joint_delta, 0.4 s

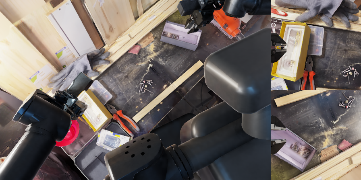R joints -55 -57 70 -119 -13 61 57, 415 -205 145, 4 26 -97, 99 -14 0, 20. L joints -35 94 -58 -134 41 50 -33, 297 349 149, 11 -23 -97, -91 -41 0, 6. Camera 63 232 956, 24 -12 -96, -44 -90 0

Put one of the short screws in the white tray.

R500500500500500500500499 L522527463501517421550494
